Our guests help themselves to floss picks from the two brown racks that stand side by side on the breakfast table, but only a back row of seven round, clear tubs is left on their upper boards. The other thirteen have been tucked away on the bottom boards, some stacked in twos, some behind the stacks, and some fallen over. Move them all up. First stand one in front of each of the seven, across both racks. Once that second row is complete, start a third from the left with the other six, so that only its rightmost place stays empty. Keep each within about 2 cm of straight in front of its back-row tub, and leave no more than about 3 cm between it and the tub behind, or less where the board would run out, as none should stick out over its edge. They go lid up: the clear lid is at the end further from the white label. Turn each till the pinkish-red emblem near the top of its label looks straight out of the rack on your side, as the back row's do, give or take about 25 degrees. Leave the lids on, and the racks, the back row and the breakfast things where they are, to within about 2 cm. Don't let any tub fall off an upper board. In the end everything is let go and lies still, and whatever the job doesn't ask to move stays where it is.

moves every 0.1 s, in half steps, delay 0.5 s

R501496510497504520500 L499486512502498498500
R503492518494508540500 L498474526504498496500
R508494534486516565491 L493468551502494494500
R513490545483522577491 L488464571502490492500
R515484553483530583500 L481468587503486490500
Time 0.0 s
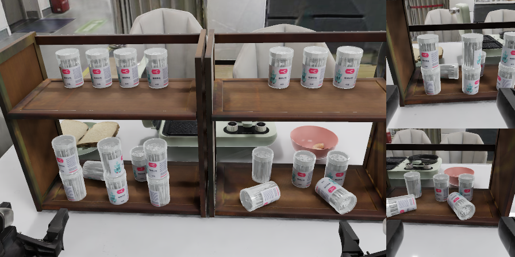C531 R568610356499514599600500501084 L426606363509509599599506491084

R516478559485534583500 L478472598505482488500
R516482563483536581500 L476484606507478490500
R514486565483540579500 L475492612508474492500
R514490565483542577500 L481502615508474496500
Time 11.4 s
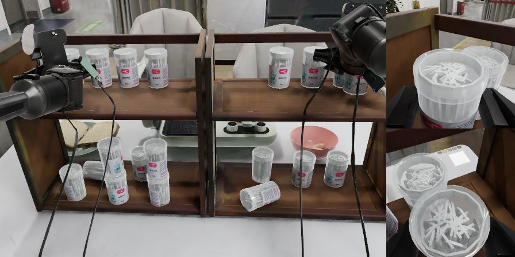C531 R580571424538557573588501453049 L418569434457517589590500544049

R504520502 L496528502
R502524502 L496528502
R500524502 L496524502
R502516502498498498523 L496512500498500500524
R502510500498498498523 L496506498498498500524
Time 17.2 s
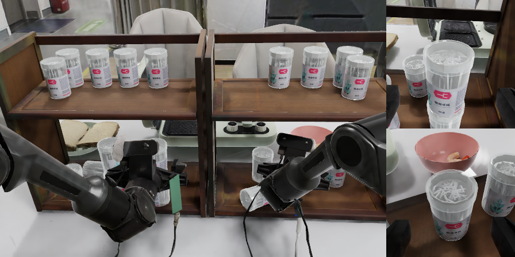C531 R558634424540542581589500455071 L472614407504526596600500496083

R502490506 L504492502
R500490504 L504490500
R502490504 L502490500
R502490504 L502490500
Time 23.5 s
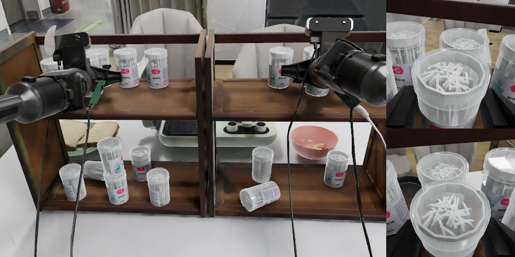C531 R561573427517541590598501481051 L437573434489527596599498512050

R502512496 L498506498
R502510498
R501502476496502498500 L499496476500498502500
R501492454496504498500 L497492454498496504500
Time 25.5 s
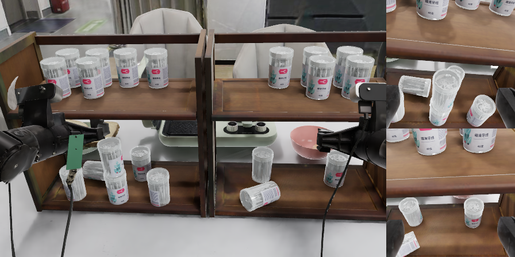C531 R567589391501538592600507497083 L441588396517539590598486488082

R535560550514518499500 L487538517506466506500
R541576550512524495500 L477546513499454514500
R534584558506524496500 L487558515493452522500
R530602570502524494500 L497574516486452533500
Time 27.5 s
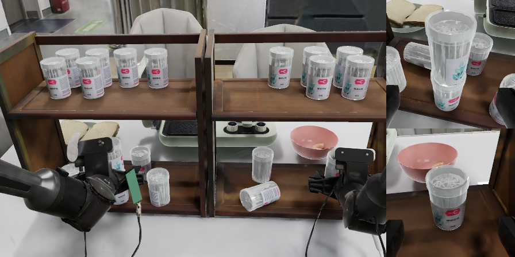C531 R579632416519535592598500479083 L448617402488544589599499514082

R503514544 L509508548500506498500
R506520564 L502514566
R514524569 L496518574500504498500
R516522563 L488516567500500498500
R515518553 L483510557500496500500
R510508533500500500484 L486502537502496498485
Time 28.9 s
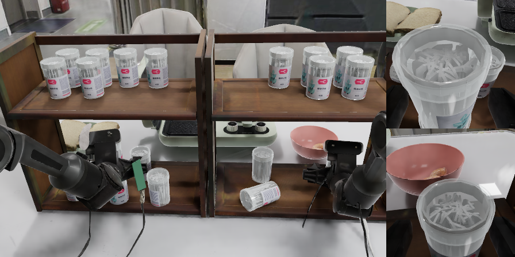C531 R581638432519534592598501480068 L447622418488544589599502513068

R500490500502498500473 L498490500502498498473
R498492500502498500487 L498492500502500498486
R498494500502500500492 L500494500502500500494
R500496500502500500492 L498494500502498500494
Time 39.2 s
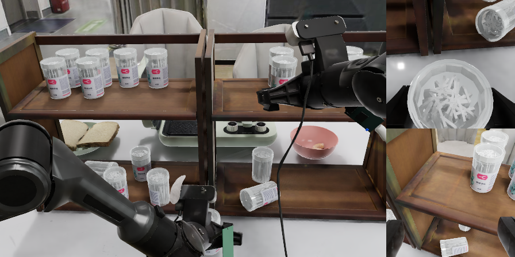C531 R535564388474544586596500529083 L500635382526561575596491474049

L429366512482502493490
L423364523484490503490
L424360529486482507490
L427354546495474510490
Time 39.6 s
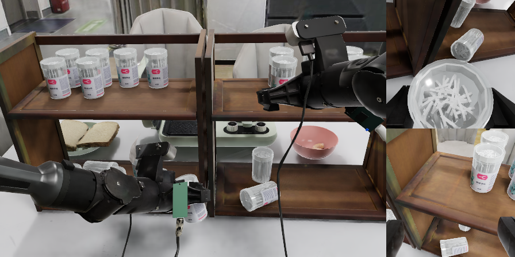C531 R535564388474544586596500529083 L491614383555557562584467456049

L429352560501468514490
L438376598513464519490
L446406627522464525490
L455450653526464529490
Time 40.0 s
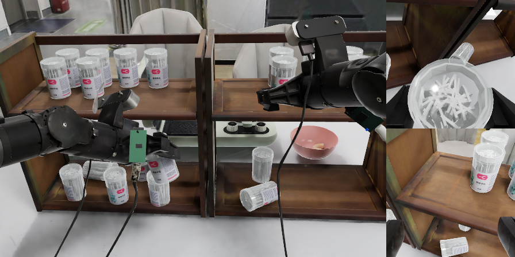C531 R535564388474544586596500529083 L479591386557560556582463456049

L462474663526466529490
L469504650519470521490
L476516636519474511490
L484518603514482503490
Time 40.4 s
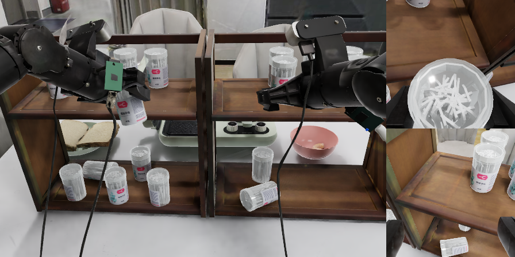C531 R535564388474544586596500529083 L466567397538563567592477469049

L491514577510488501490
L499494544510494497490
L501480524512498495490
L503474512512498493490
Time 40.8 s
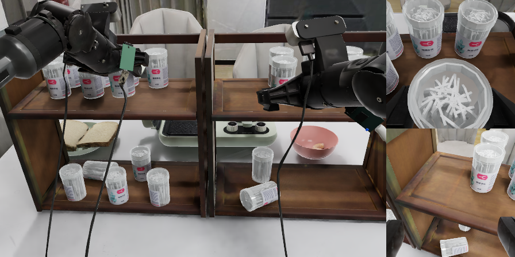C531 R535564388474544586596500529083 L459567421513562577599498485049

L503472510512500493490
L505474510510500493490
L504474508510502493490
L504478506508500496490
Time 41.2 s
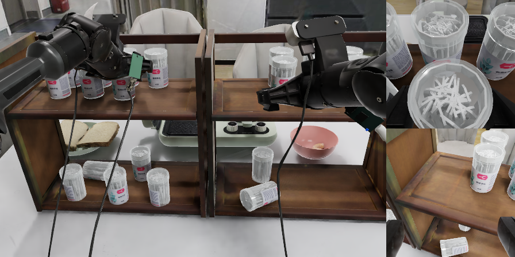C531 R535564388474544586596500529083 L457573431504562578600502492049

L502484504506500496490
L502490502
L502494500
L502496500
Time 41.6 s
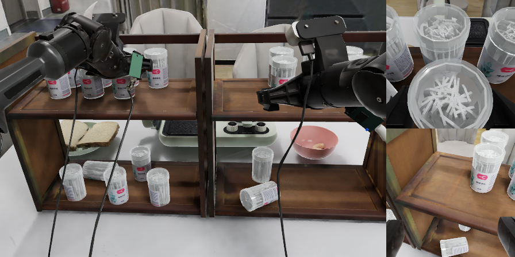C531 R535564388474544586596500529083 L456572432504561579600502493049

hold
hold
hold
hold
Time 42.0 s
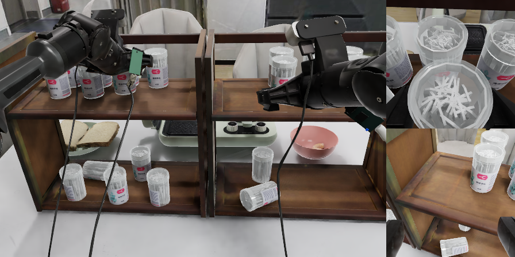C531 R535564388474544586596500529083 L457571433505559581600500493049

L498510502
L498520506
L498522506
L498522504
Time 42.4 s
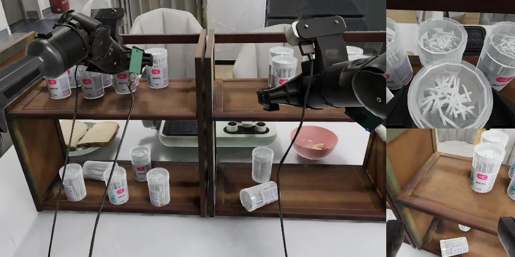C531 R535564388474544586596500529083 L457570433506558581600500493049

L498516502498500502514
L496512502498500502510
L496510502498500502505
L496510502
L498512500
L498510500
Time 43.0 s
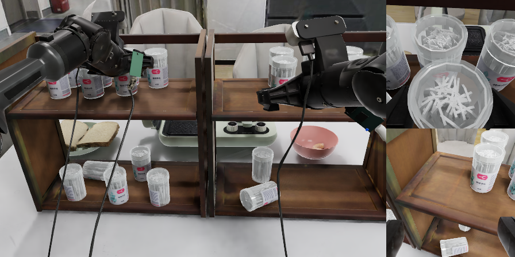C531 R535564388474544586596500529083 L457572434506558581600499493051

L495502482496498504500
L492490464496498504500
L493474444496500502500
L496462432498500498500
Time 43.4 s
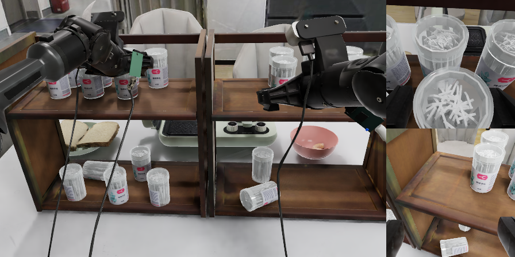C531 R535564388474544586596500529083 L457572434506558581600499493059

L501466416502508492512
L504480404503514488512
L503508388507520480507
L505524378510524473500
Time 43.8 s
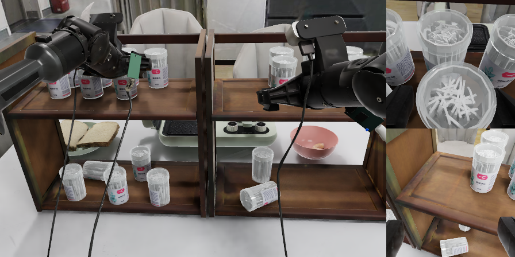C531 R535564388474544586596500529083 L456572431505559581600500494059

L498550392518522467500
L493568412524518465500
L485594457526506468500
L479612491528494472500
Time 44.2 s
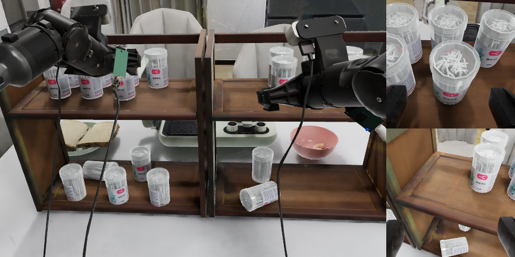C531 R535564388474544586596500529083 L454566417510556582599496490070

L475622514523482481500
L473624520517476485500
L477618517510464495500
L481622515504454504500
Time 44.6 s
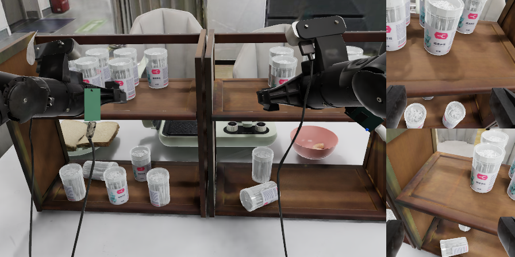C531 R535564388474544586596500529083 L452574398528544585596482477071

L483630511497446518500
L480638505492442529500
L496634506488450535500
L509630510486458535500
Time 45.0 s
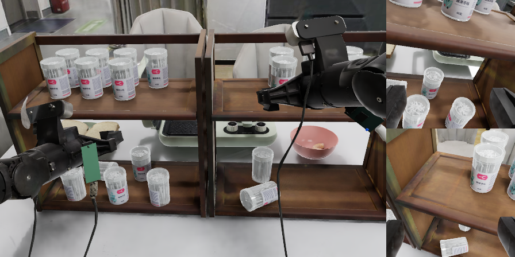C531 R535564388474544586596500529083 L448593397526530592595476481071

L515604521488472527500
L516580529491484519500
L509548521495494510500
L503528510496498506500
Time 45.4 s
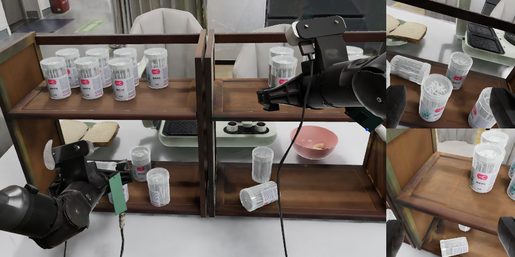C531 R535564388474544586596500529083 L447610398503530595598480503071

L500514502
L498510500
L498508500
L498510500
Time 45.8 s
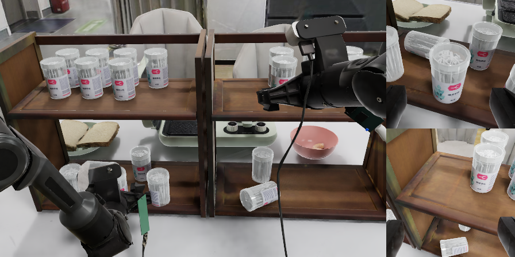C531 R535564388474544586596500529083 L449629401480535592598498522071

L498506500
hold
hold
hold
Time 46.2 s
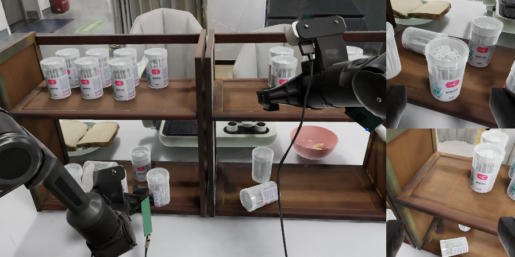C531 R535564388474544586596500529083 L450630402480536591598499522071

L499508524502502498500
L501514548
L494520566
L490524571
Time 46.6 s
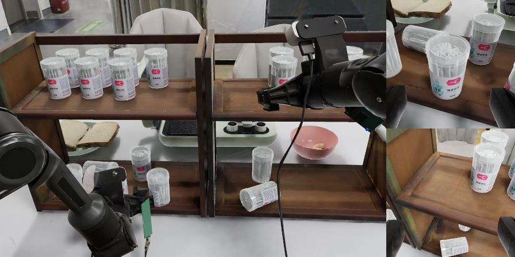C531 R535564388474544586596500529083 L450631402479536591598500522071

L484526563
L483522553498498498500
L490512535
L497504520
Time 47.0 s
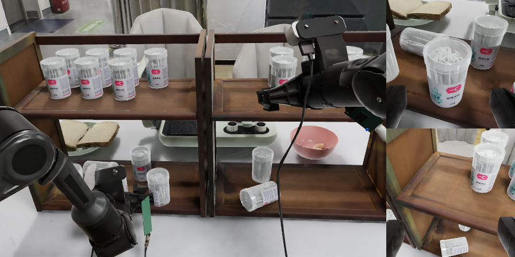C531 R535564388474544586596500529083 L449632405479535591598500522071

L500498508
L502496504
L504496502
L504494500
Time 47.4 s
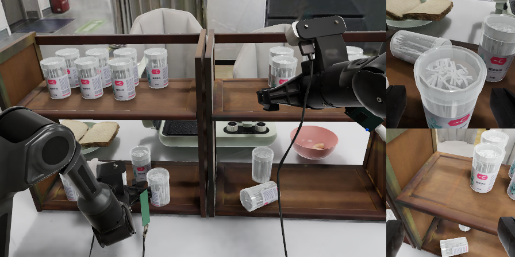C531 R535564388474544586596500529083 L446637417479535591597501523071

L502494500
L502494500
L502492500502500498469
L500492502502500498469
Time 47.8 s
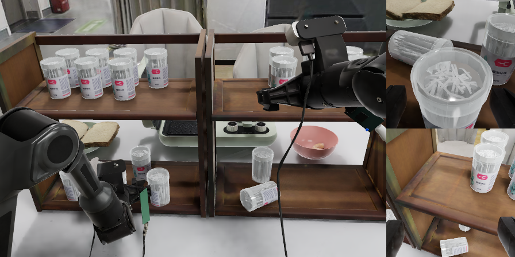C531 R535564388474544586596500529083 L445638419478535591597501523071

L500494500502500500483
L500496500502500500492
L498496500502500500493
L498498500502500500493
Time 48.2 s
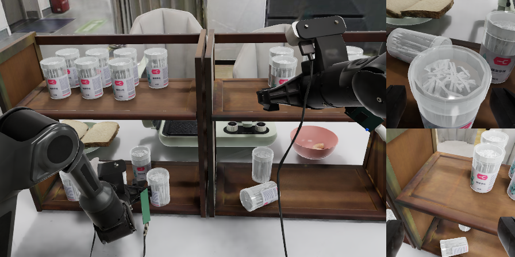C531 R535564388474544586596500529083 L446638419479536591597500523064

hold
hold
L506486496500506500490
L513474489498512496490
L526452462497526490490
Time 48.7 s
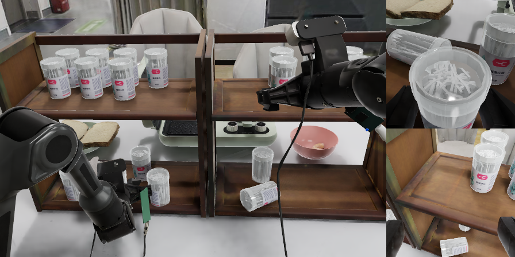C531 R535564388474544586596500529083 L446638419479536591597500523048

L536440440495540484490
L543426413497552480490
L546416399497558478490
L542414395497556480490
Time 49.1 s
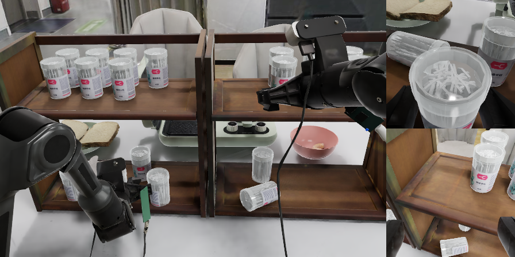C531 R535564388474544586596500529083 L446636419480535592598498522048

L540414395495552482490
L535410414493544488490
L532404432490536495490
L530390462488526501490
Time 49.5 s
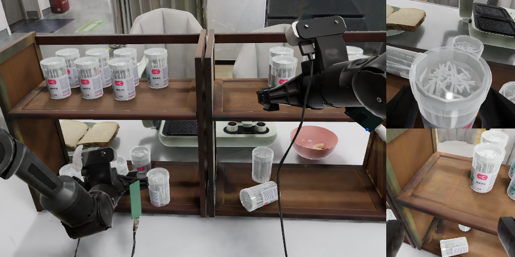C531 R535564388474544586596500529083 L451622409504535594599487500048

L529372486490520505490
L533362514494510508490
L536360532499506512490
L544388571505496520490
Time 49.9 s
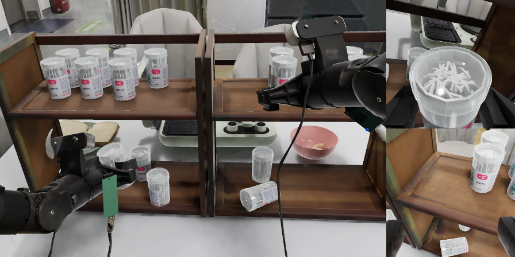C531 R535564388474544586596500529083 L457603392535530589593475472048

L552420607508490528490
L556470639506486528490
L555502653504484528490
L541536646495482522490
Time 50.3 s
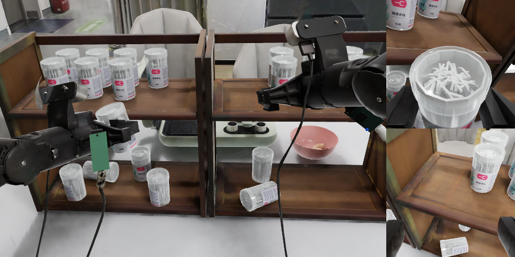C531 R535564388474544586596500529083 L462577390544530585589476462048

L528552631491480517490
L516550599489482513490
L511540576491484511490
L499522544494486508490
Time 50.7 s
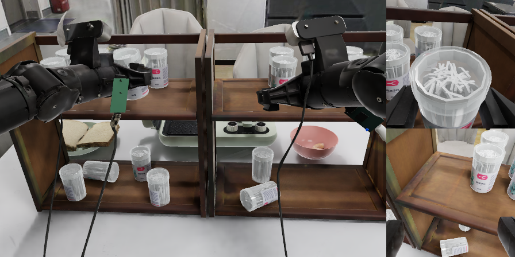C531 R535564388474544586596500529083 L469561407536527589593490466048

L491510523496490506490
L488502509498492504490
L488498505498492504490
L488500505498492504490
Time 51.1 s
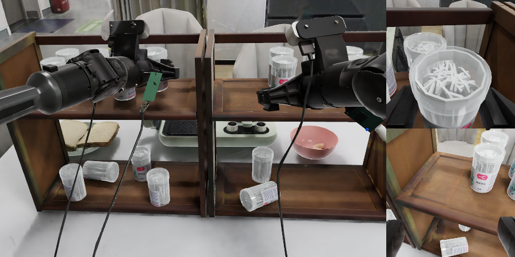C531 R535564388474544586596500529083 L476568426528533590596497472048

L488500505496494504490
L490502503498494502490
L494502500
L498502500
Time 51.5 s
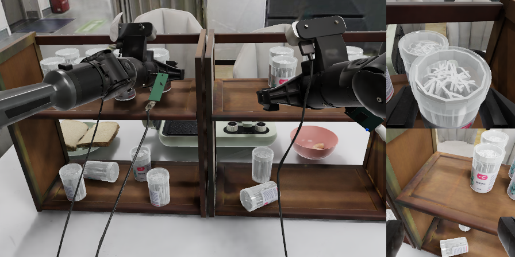C531 R535564388474544586596500529083 L476570430525534591597498474048

hold
hold
hold
hold
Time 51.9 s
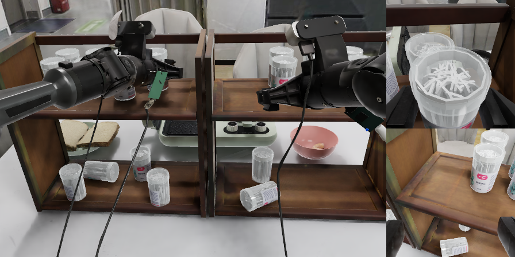C531 R535564388474544586596500529083 L475570431522534591597499477048

hold
L502514502500502502490
L506530504
L506530502
L508526502
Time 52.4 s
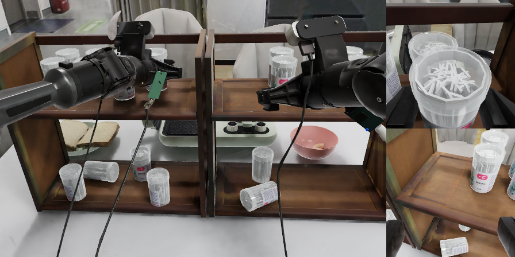C531 R535564388474544586596500529083 L474570431521535591597499478048

L506514500498504500514
L504508498498504500511
L504506498498502500506
L504506496
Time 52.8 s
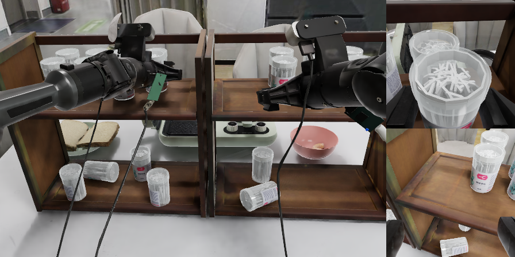C531 R535564388474544586596500529083 L474571431521535592598500478048

L504506496
L502504498
L493500478
L486496461
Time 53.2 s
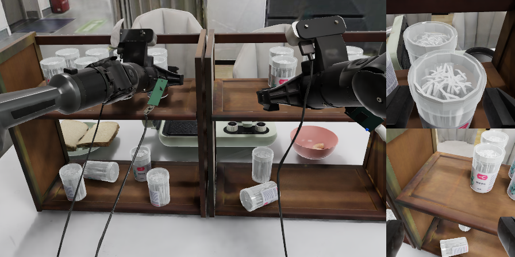C531 R535564388474544586596500529083 L475573432521535591597500477058

L480488441498498502500
L478480431
L461490416492496508512
L446502405489496513512
L433522392485500515518
